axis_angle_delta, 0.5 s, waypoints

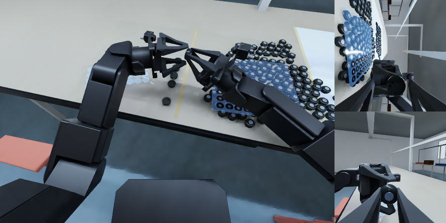R 546 -42 152, 46 82 33, 87 -49 1, 24. L 557 -21 143, 11 -99 1, 0 1 100, 53. Base. Camera 217 24 422, 50 0 -87, 0 -100 0

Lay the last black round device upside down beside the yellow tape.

right position: -0.1 0.2 -0.1; rotation: 0.14 0.91 0.39 0.3; gripper: 1.4
left position: -0.3 -0.3 0.1; rotation: -0.26 -0.82 -0.51 0.3; gripper: 5.4
base: 0.0 0.0 0.0
